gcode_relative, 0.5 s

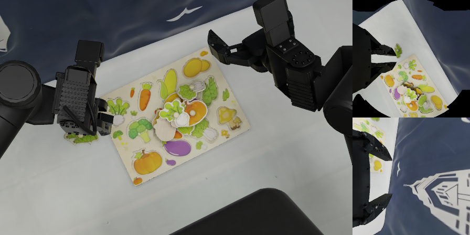R 473 -220 204, 79 12 -60, 15 -99 1, 108. L 393 117 77, -1 1 -100, -46 -89 -1, 25. Camera 141 32 1088, 20 -8 -98, -36 -93 0

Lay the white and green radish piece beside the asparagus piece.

T2 G91 G1 X-36.3 Y-121.6 Z3.9 A1.7 B-0.6 C-1.9 S25.6
